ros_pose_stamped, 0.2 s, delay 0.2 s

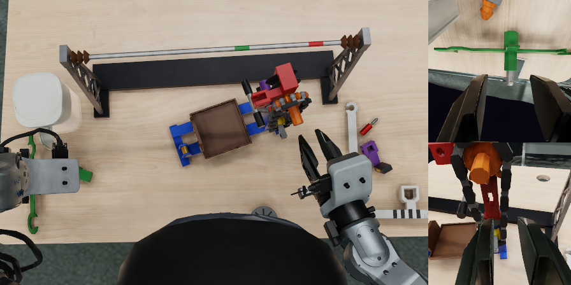R 237 -114 163, 90 34 -26, 33 -94 -8, 19. L 182 323 70, 6 24 -97, -99 -8 -8, 38. Camera 109 20 821, 18 0 -98, 2 -100 0
right_pose: {position: {x: 0.2374, y: -0.1140, z: 0.1627}, orientation: {x: -0.787, y: -0.113, z: -0.592, w: 0.133}}
right_gripper: {position: 0.0187}
left_pose: {position: {x: 0.1822, y: 0.3233, z: 0.0703}, orientation: {x: -0.731, y: 0.671, z: 0.061, w: 0.108}}
left_gripper: {position: 0.0377}

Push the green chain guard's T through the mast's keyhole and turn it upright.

right_pose: {position: {x: 0.2375, y: -0.1140, z: 0.1627}, orientation: {x: -0.787, y: -0.113, z: -0.592, w: 0.133}}
right_gripper: {position: 0.0190}
left_pose: {position: {x: 0.1799, y: 0.3246, z: 0.0635}, orientation: {x: -0.733, y: 0.669, z: 0.059, w: 0.108}}
left_gripper: {position: 0.0387}
